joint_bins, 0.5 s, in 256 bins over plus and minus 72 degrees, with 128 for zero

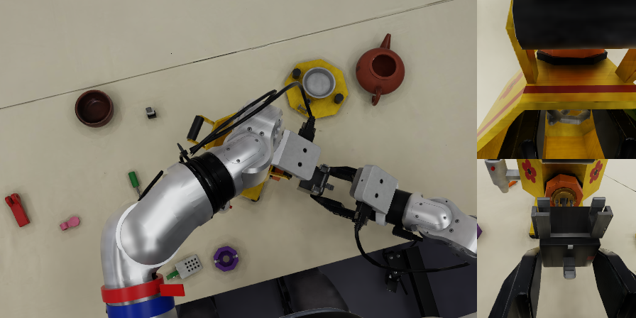R joints -14 -92 52 -25 58 -19 13, 230 -116 91, 53 76 -39, 82 -57 1, 38. L joints -111 18 -97 21 -28 32 -72, 294 -23 100, 0 0 -100, -83 55 0, 33. Camera 139 34 833, 21 -5 -98, -22 -97 0

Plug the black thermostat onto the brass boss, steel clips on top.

123 133 128 127 128 136 126 0 128 128 128 128 128 128 128 0
